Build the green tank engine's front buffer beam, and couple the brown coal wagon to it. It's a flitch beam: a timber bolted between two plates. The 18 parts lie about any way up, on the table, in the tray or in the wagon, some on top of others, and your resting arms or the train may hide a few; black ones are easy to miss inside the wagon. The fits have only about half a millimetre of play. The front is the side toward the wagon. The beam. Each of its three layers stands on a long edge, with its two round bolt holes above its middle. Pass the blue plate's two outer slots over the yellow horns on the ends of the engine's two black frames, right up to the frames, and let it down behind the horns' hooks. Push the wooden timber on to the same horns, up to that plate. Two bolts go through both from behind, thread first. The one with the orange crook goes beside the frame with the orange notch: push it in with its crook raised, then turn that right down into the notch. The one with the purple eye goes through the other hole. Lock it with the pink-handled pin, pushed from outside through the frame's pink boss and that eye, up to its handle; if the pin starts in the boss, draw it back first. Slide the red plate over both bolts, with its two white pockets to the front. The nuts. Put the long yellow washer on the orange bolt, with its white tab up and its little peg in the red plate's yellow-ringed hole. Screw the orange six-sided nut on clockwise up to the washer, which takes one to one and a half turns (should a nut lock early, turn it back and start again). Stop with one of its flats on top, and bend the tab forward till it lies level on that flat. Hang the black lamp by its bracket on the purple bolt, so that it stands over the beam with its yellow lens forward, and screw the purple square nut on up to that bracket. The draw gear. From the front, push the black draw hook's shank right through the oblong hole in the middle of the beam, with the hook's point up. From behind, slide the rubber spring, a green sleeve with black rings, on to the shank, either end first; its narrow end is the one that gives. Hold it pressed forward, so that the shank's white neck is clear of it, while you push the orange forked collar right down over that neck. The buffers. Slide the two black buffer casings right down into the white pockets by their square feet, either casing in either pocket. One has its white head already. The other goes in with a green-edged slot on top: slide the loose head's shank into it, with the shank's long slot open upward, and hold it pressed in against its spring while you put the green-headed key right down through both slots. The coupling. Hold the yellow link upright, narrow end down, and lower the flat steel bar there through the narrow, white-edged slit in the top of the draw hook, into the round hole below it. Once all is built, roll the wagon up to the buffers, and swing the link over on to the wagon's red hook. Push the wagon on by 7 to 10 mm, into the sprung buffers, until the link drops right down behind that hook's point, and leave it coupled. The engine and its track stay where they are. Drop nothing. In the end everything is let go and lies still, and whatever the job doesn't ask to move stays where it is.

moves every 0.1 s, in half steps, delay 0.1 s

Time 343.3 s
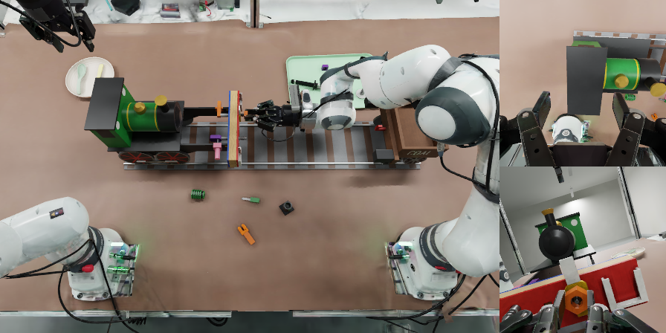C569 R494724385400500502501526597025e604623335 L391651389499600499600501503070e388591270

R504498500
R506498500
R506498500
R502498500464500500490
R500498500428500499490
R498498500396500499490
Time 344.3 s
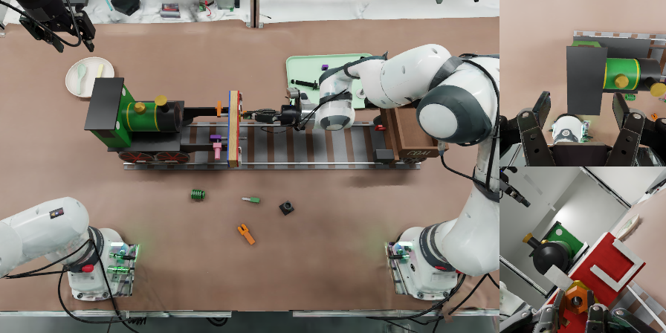C569 R493724385400500502501580561025e605623336 L391651389499600499600501503070e388591270

R496498502376496497490
R498498502376496497490
R498500502374496499490
R498500502374496499490
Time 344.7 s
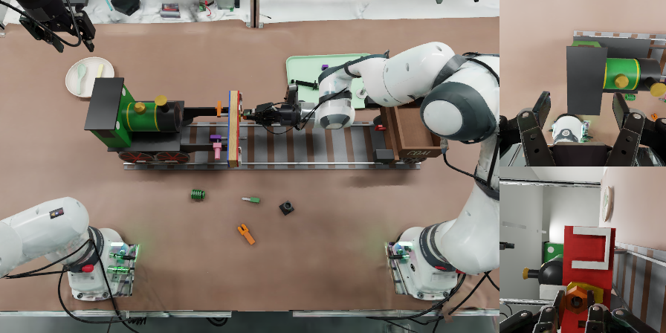C569 R493724385400501502501600501025e606623337 L391651389499600499600501503070e388591270

R498500502376494499490
R498502502376494499490
R498502502376494499490
R498502502376496499490
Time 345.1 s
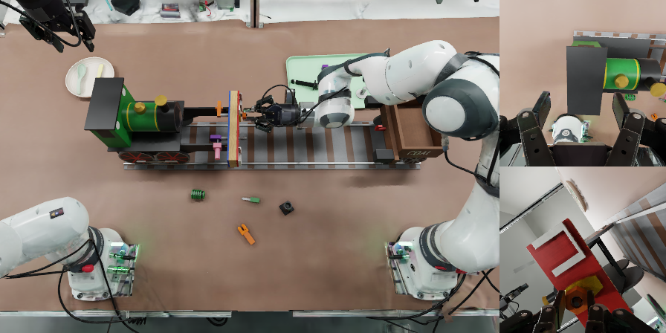C569 R493723385400500501500585447025e608624338 L391651389499600499600501503070e388591270

R498502500376496497490
R498504500374496497490
R498504500374494497490
R498504500374494499490
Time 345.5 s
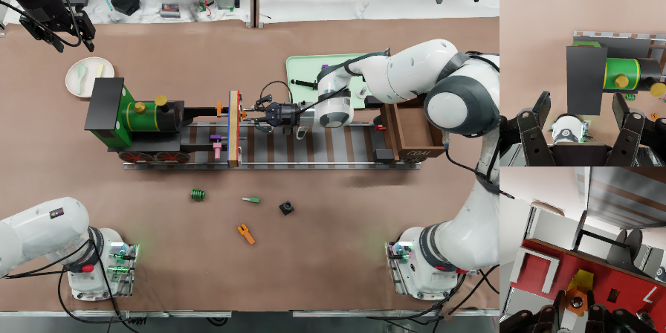C569 R492723385400500500500536407025e609625340 L391651389499600499600501503070e388591270

R498504500376494499490
R498504498376494499490
R498504498376494499490
R498504498374494497490
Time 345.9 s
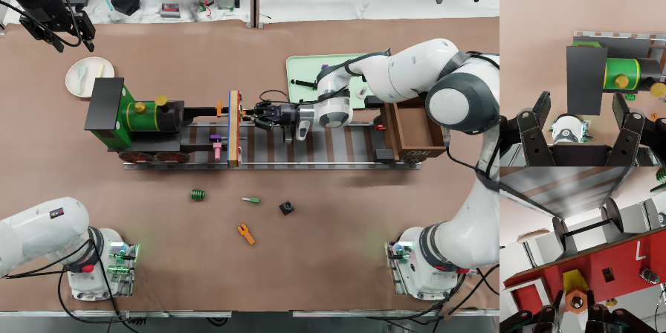C569 R492723385400498500501473404025e611626342 L391651389499600499600501503070e388591270

R498504498374494497490
R498502496376494497490
R498502496376494497490
R498502496378496499490
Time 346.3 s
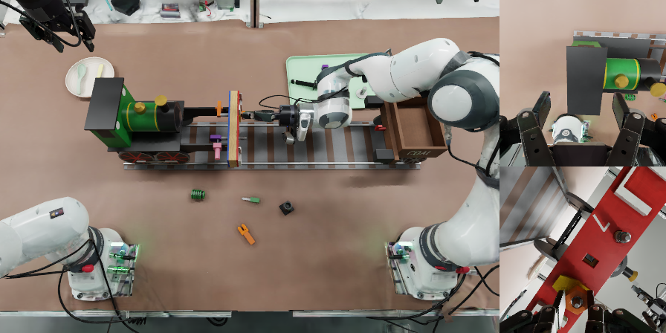C569 R492723386400497500502416446025e613628344 L391651389499600499600501503070e388591270

R498502496380496499490
R498500496388496499490
R498500496394496497490
R498500496402496497490
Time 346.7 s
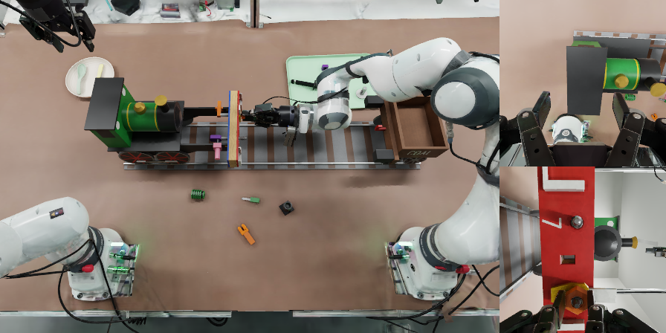C569 R492723386400496501504400503025e615629345 L391651389499600499600501503070e388591270

R500500496408496497490
R500500496418496497490
R500500496424496497490
R500500496428496497490
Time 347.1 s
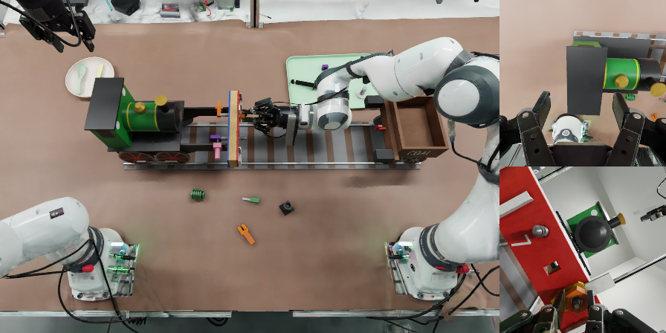C569 R491724386400497502504410543025e616629346 L391651389499600499600501503070e388591270

R500498496430496497490
R500498496450496498490
R500498496470496498490
R500498496484496498490
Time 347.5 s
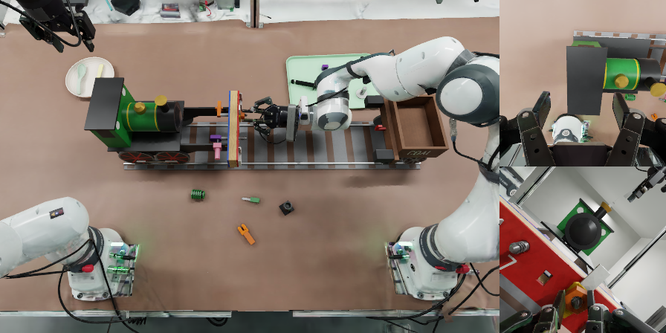C569 R491724386400497502504429570025e617629346 L391651389499600499600501503070e388591270

R500498496492496498490
R500498496494496498490
R500498496494496498490
R500498498494496498490
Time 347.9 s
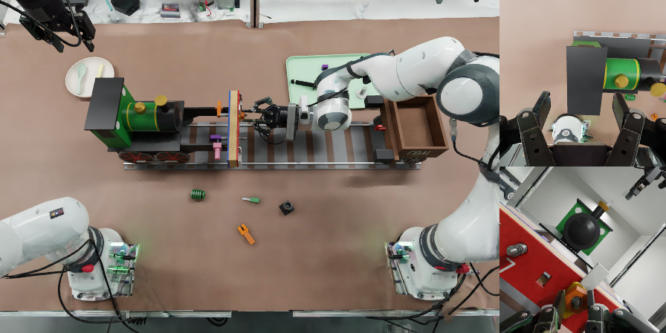C569 R491724386400497502504432573025e617629346 L391651389499600499600501503070e388591270

R500498498496496498490
R500498496496496498531
R500498496496496498531
R500498496496496498531
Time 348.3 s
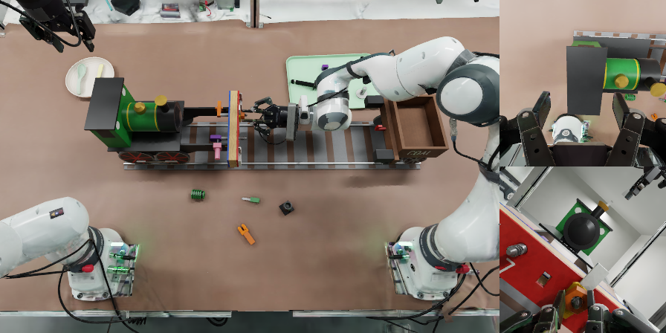C569 R491724386400497502504432573029e617629346 L391651389499600499600501503070e388591270

R502500496496496498524
R504504494496496496512
R506506492496496496500
R506506490496496496500
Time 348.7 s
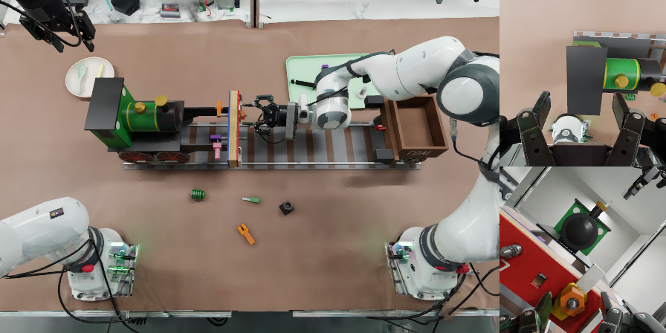C569 R491723387400497503504432573056e618629346 L391651389499600499600501503070e388591270

R504504490
R504504490
R504504490
R506504490
R506504490
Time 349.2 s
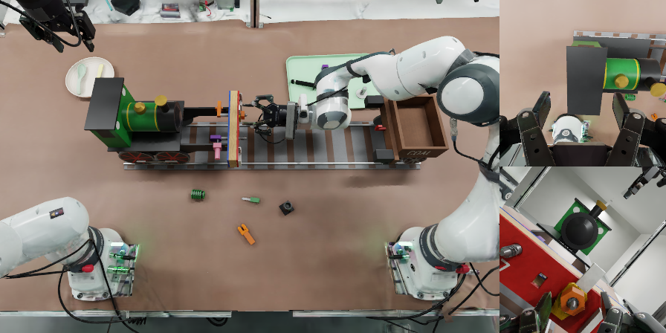C569 R491723387400497503504433574056e618629346 L391651389499600499600501503070e388591270

R506502492540496496520
R508502492580494495520
R508504492614496495520
R508504490630496493509
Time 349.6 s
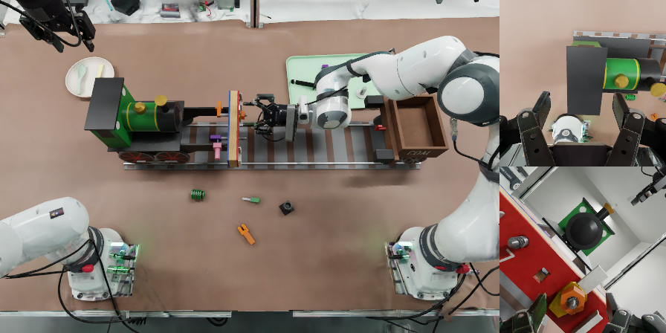C569 R491723387400498502503423564067e618629346 L391651389499600499600501503070e388591270

R506502486638496495500
R502496484640496495500
R500492484642496495500
R502488488642498495500
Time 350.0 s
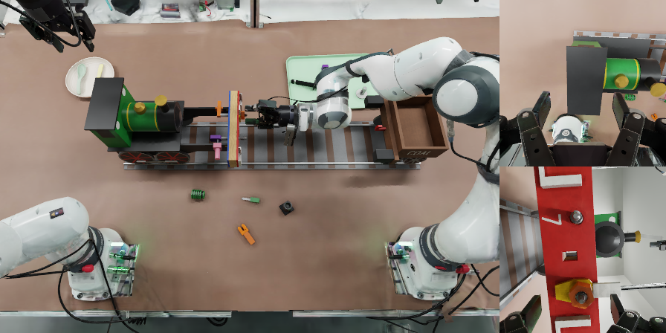C569 R491725387400498501501400494076e616630346 L391651389499600499600501503070e388591270

R502484490642498497500
R504482494640500497500
R504482494640500499500
R504484494640500499500
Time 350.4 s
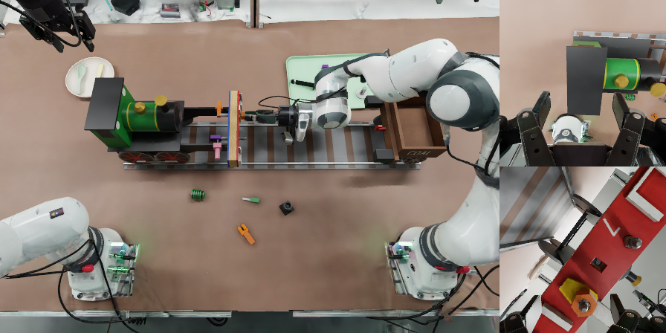C569 R491725386400499500501429430076e612629344 L391651389499600499600501503070e388591270

R504484494640500499500
R504484494642502499500
R504482496642502499500
R504482494640502499500
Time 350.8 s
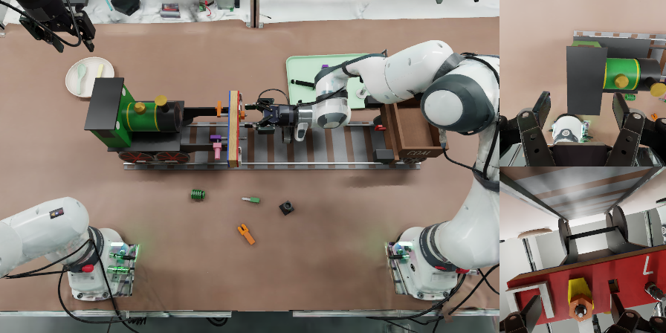C569 R491726386400499499501492400076e609628342 L391651389499600499600501503070e388591270

R506480494636502499500
R506480494632502499500
R508480494626502499500
R508480494620502499500
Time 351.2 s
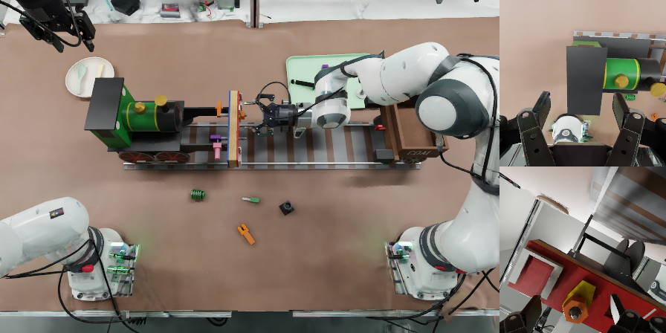C569 R491726386400499500500557418076e606627340 L391651389499600499600501503070e388591270

R508480492608502499500
R508480492598502499500
R510480492588502499500
R510480492584502501500
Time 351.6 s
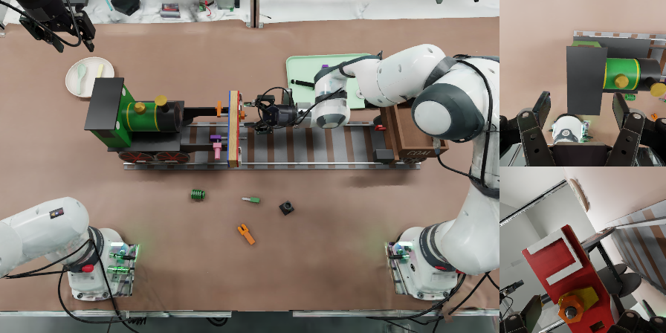C569 R490726386400500500500591459076e604627339 L391651389499600499600501503070e388591270

R512478492580502501500
R512480492576502501500
R512480490572502499500
R512480490572502499500
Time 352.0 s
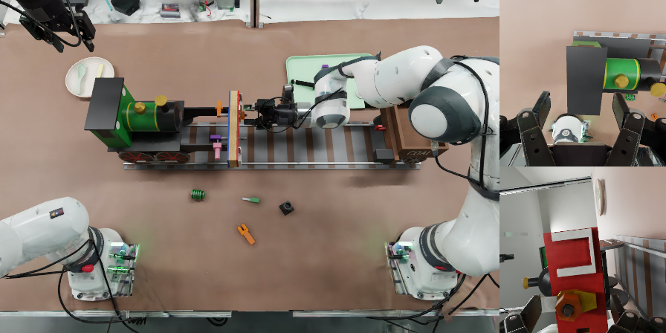C569 R490726386400499499499600496076e602627338 L391651389499600499600501503070e388591270

R512478490552502500500
R512476490532502500500
R512478490516502500500
R514478492510502500500
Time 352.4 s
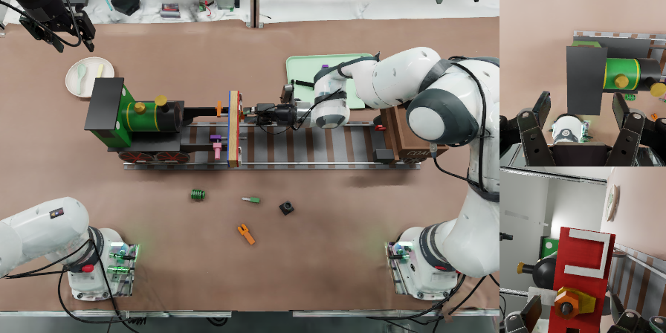C569 R490726386400499499499598518076e601627337 L391651389499600499600501503070e388591270

R514478492508502500500
R514478490508502500500
R514478490508502500500
R512480490508502500500
R512480490508502500500
R512480490508502500500
R512480490506502500500
R512480490506502500500
R514480490506502500500
R514480490506502500500
R514480490506502500500
R512480490506502500500
R512480490506502500500
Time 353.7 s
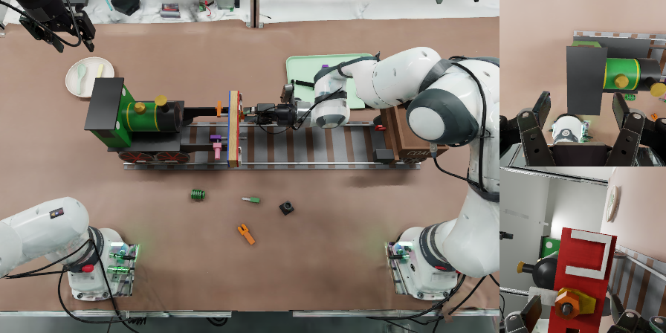C569 R490726386400499499499598520076e601626337 L391651389499600499600501503070e388591270

R512482490506502500500
R510484490
R510486490
R510486490
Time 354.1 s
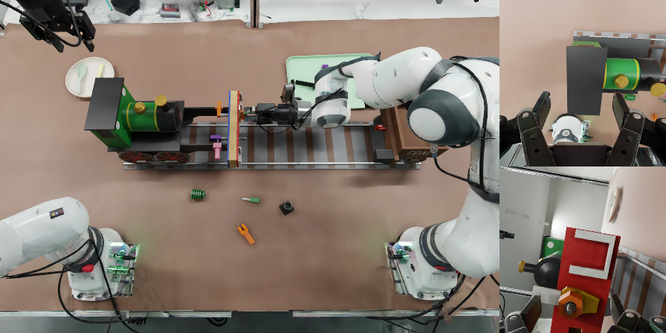C569 R490725386400499499499598521076e601626336 L391651389499600499600501503070e388591270

R510486492
R510486492
R510486492
R510486492
R510488490
R510488490504500502500
R508492492
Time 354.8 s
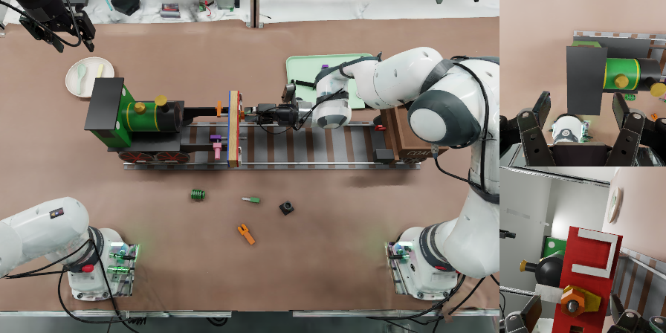C569 R491725386400499500499598522076e601625335 L391651389499600499600501503070e388591270

R506494496
R504498498
hold
hold
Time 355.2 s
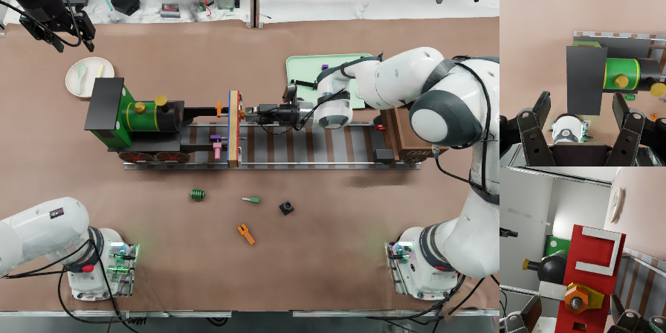C569 R492724385400498500498597522076e601624335 L391651389499600499600501503070e388591270

R502498498502500500460
R502498498502500500460
R500498498502500500460
R500498498500500500460
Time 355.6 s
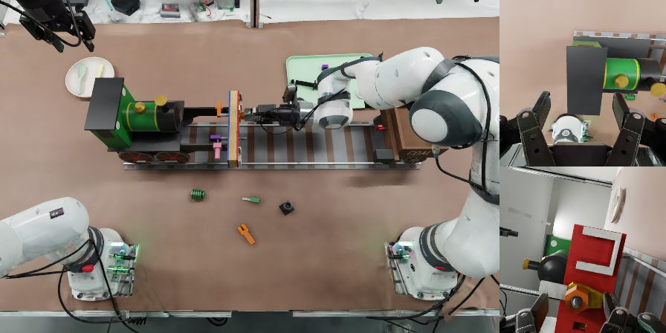C569 R492724385400498500498597523055e601624335 L391651389499600499600501503070e388591270

R500498498500500500460
R500500500500500500464
R500500500500502500475
R500500500500502500475
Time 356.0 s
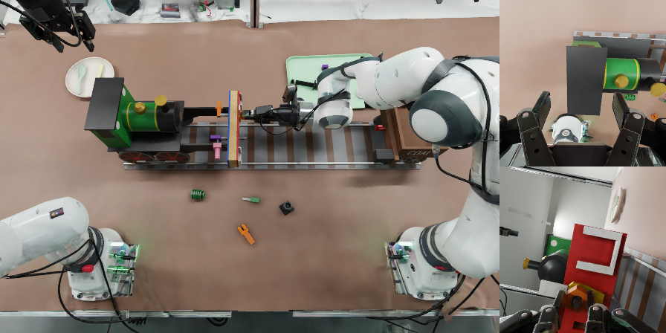C569 R492724385400498500498597523025e601624335 L391651389499600499600501503070e388591270

R500500500500500500475
hold
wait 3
R498498500460500498490
R496498502422498495490
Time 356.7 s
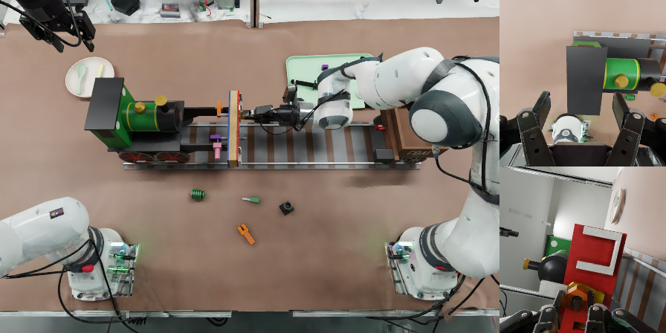C569 R492724385400498500498597523025e601624335 L391651389499600499600501503070e388591270

R496498502388498495490
R494500502374498497490
R494500502368498497490
R494502502364498499490
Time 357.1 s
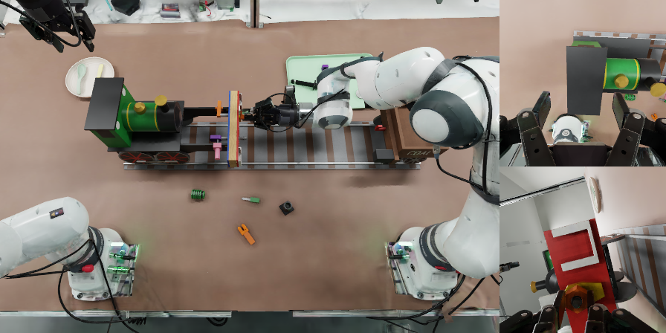C569 R491723385400499500499596471025e602624335 L391651389499600499600501504070e388591270

R494502502364496499490
R494504500364496499490
R494504502364496499490
R494504502364496501490
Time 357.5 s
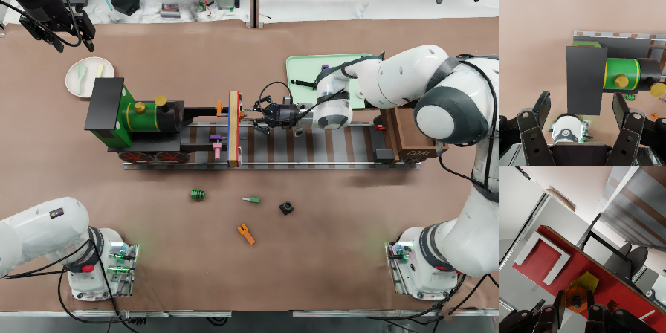C569 R491723385400500501499555417025e604624336 L391651389499600499600501504070e388591270

R494504502364496501490
R494506500362496503490
R494506498362496503490
R492506498362496503490
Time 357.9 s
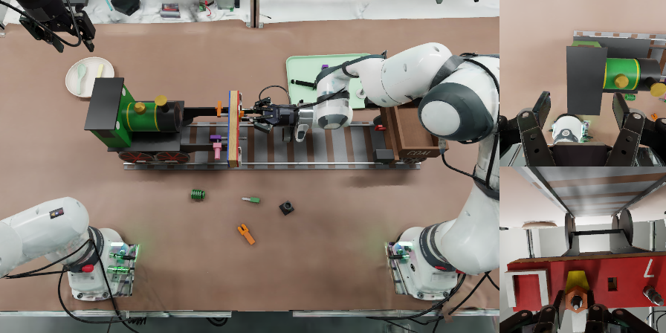C569 R491723385400500502498489401025e606624337 L391651389499600499600501504070e388591270

R492504496362494503490
R492504496362494503490
R492502496360494505490
R500500500500500500490
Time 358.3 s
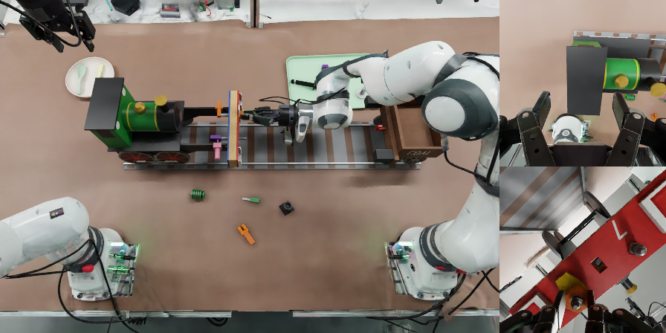C569 R491723386400501502498430429026e608624338 L391651389499600499600501504070e388591270

R500500500500500500490
R500500500518500500490
R500500500514500500490
R500500500508500500490
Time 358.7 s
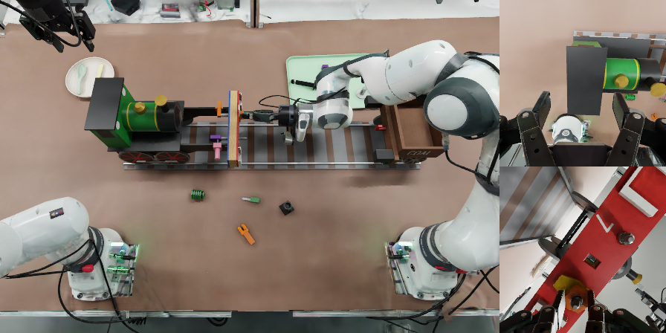C569 R491723386400501503498422437026e608624339 L391651389499600499600501504070e388591270

Re496500498
Re496500498
hold
hold
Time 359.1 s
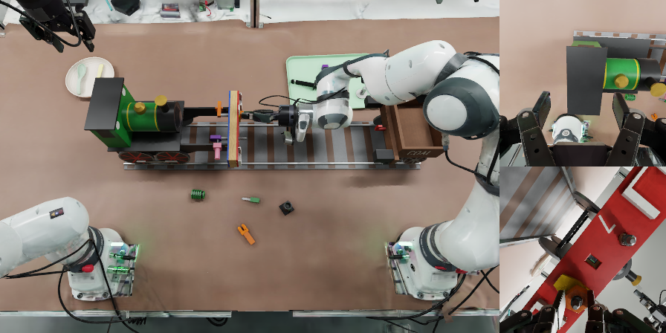C569 R491723386400501502498424435026e608624339 L391651389499600499600501504070e388591270

hold
hold
hold
R500500500510500500490
R500500498522500502490
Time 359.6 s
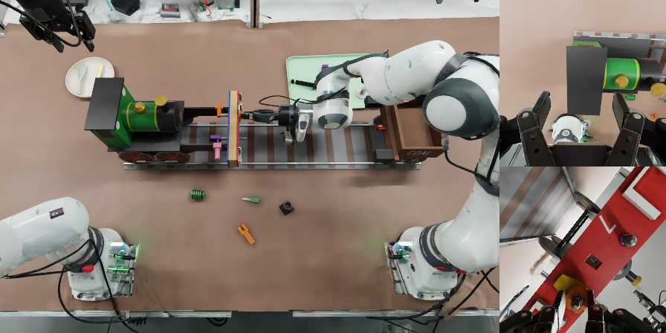C569 R491723386400501502498425434026e608624339 L391651389499600499600501504070e388591270

R500500498530500502490
R500498498534502504490
R500498498536500504490
R500498496536500504490
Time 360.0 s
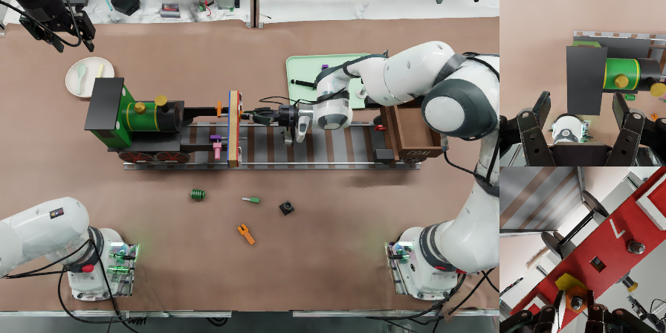C569 R491723386400500503498435424025e607624338 L391651389499600499600501504070e388591270

R500498496536500504490
R500500496536500504490
R500500498524500504490
R500500498512500504490
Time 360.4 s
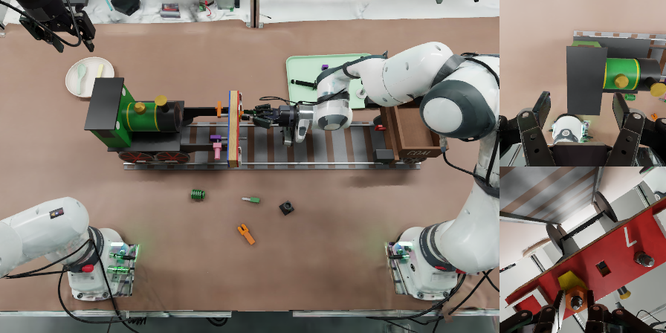C569 R491723385400499503498450414025e607624338 L391651389499600499600501504070e388591270

hold
hold
hold
hold
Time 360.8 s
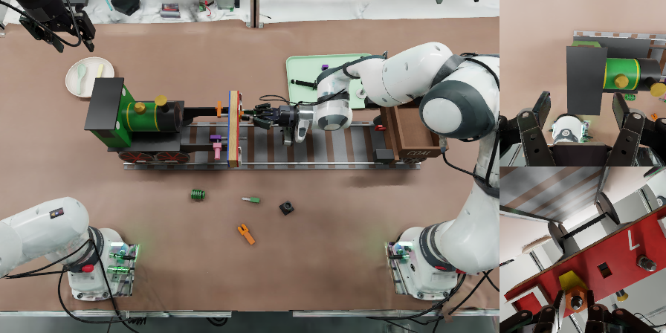C569 R491723385400499503498455411025e606624338 L391651389499600499600501504070e388591270

R500500498498500502526
R500500498498500502526
R500500498500498502526
R500502500500500500520
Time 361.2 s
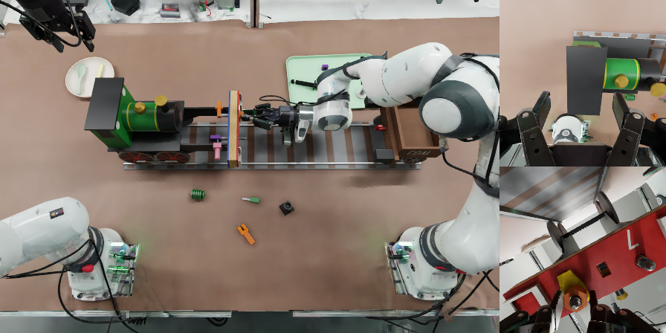C569 R491723385400498503498455411031e606625338 L391651389499600499600501504070e388591270

R500504504500500500509
R500504506
R498504506
R498504506
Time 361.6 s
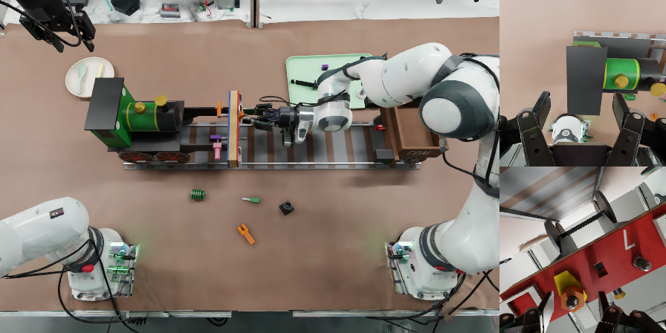C569 R491722384400497503499455411051e606625338 L391651389499600499600501504070e388591270

R498506506
R498506506
R498506506
R498506506
R520506506502500498500 L540524498500520500460
R542506506504500496500 L582548497500540500460
R564502503512500494500 L620570497500558500460
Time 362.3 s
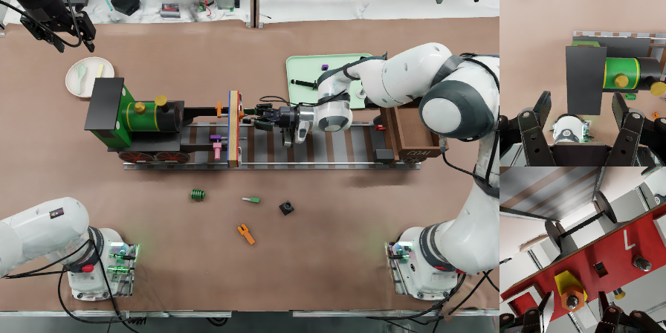C569 R491722384400497503499455411051e606625338 L392651389499600499600501502069e388591270

R578494495520500492500 L642588495500566498460
R572474481542498486500 L646594497498570498462
R562458467560498479500 L644596499496570496472
R548442456576496473500 L642594503496570496487
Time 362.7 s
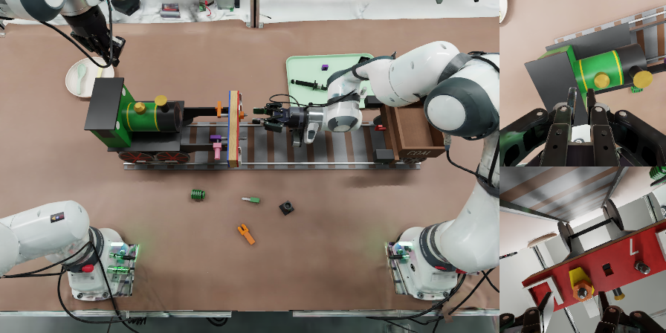C569 R500725386400499505496463407051e609623338 L410660387497600500596503472013e388592269

R540438448584494467500 L642594505496572496500
R536438448588492465519 L640594505496572496500
R534440448588490463519 L640594505496572498500
R534442450588490463519 L638594507498572500500
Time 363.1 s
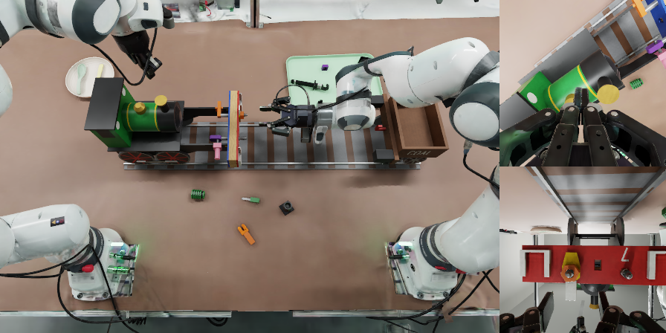C569 R506718380401511505496510401057e613610327 L433674385499600500578501437000e387591275

R536444454588488463508 L640592507498572500500
R536444456588484465500 L644590509498574500500
R538444458588482465500 L648586509496574498500
R538444458588480465500 L654584511496574496500
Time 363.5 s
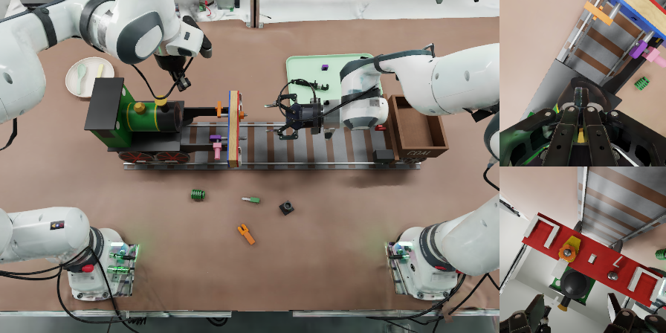C569 R509711374403525506508553415071e616600312 L452687384497600501551503414000e387592287

R538444458586476465500 L658584513494572496500
R538444456586472463500 L654586513494568496500
R538442456586468463500 L648588511492564496500
R538442456584464463500 L614586511494546494500
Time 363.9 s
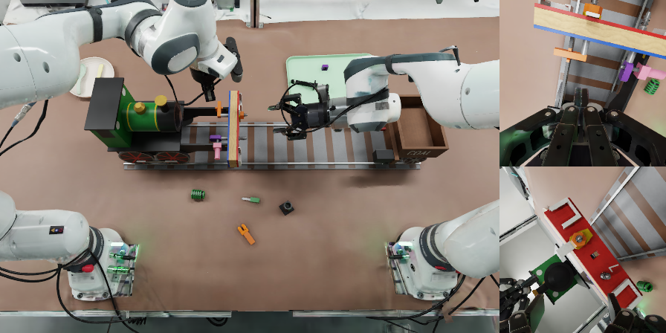C569 R513705369407535509524578443071e620594301 L469697383496600502522503402000e388595302

R538442456584462463500 L578584513494530494500
R536442458582462463500 L546578514496516496500
R536442460580460463500 L524572516498510498500
R534444462574460465500 L518548514500506498500
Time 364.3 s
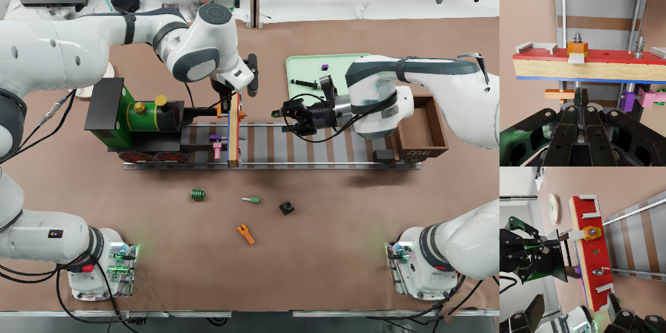C569 R517699364412547510546588485071e626591288 L481710383498600500504500400000e390602317

R534444466572462467500 L518528510
R526456478550474476500 L518514506
R518470488532486486500 L516506506
R512480498518494492500 L516506506
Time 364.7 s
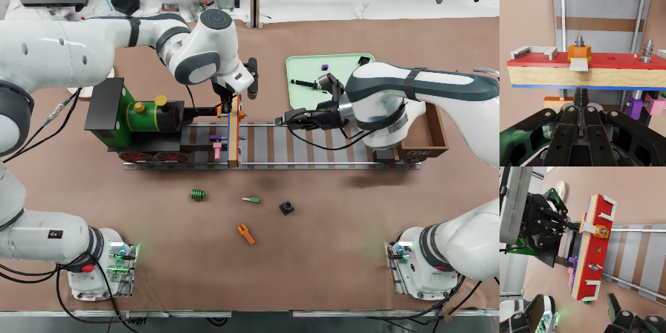C569 R521693358419557511558577525071e632590277 L481715384499600499502499400000e391604320

R510488504510498494500 L514506506
R506490506508498494500 L512506506
R504488508506500496500 L510506508
R504486508506500496500 L510506508
